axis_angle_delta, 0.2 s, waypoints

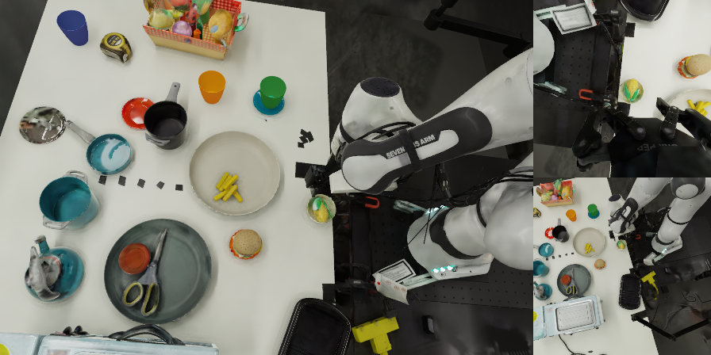R 281 -92 124, -3 26 -97, 99 14 0, 86. Camera 548 233 963, -11 -38 -92, -99 -6 15

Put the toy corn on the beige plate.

position: -0.1 0.7 -2.7; rotation: -0.01 0.01 -1.00 4.3; gripper: 8.0
